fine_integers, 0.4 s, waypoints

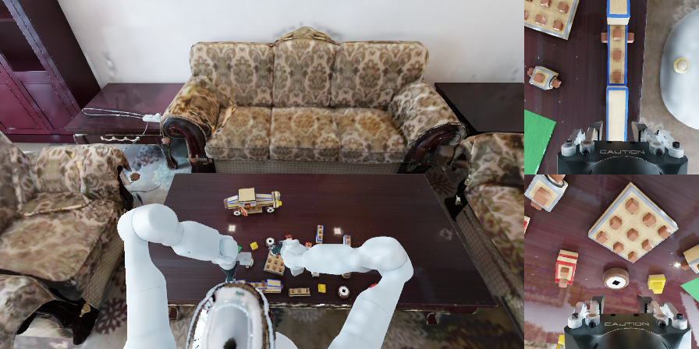R 594 -68 94, 60 29 -74, -42 91 1, 48. L 404 115 88, 0 0 -100, -100 -4 0, 42. Camera -81 -59 1262, 70 4 -71, 3 -100 -3
59444,-6753,9382,-5177,23663,2120,4802,40424,11507,8795,22703,-21704,63,4239

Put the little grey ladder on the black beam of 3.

51794,-19253,8473,-2518,25338,979,4936,40383,11482,9871,22704,-21663,96,4320
